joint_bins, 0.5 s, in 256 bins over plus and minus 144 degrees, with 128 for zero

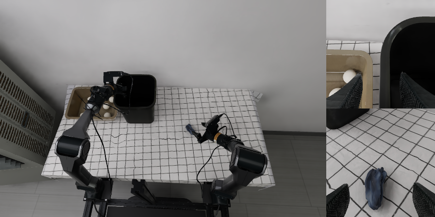R joints -15 94 -25 -78 -47 30, 315 -218 83, 60 58 -56, 69 -72 -1, 71. L joints -8 99 -82 5 33 -14, 486 240 217, 68 -1 -74, 3 -100 5, 41. Camera -103 -43 1026, 50 3 -87, 4 -100 -1

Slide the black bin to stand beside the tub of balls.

128 128 128 128 128 128 184 128 123 125 127 137 129 109
